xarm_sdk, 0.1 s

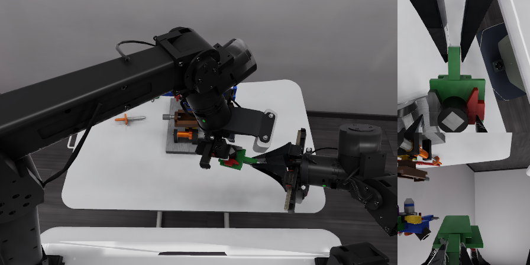R 202 -133 209, 29 86 -42, -95 32 1, 10. L 226 -73 225, -14 -36 -92, -95 32 2, 43. Camera 0 -1 700, 48 -2 -88, 1 -100 3
right.set_servo_cartesian([202.2, -132.9, 208.9, 178.7, 65.1, -109.9])
right.set_gripper_position(97)
left.set_servo_cartesian([226.4, -73.3, 225.0, 179.1, -22.9, -108.5])
left.set_gripper_position(415)

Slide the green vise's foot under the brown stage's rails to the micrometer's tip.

right.set_gripper_position(0)
left.set_servo_cartesian([223.8, -76.9, 227.9, 178.8, -24.0, -108.5])
left.set_gripper_position(430)
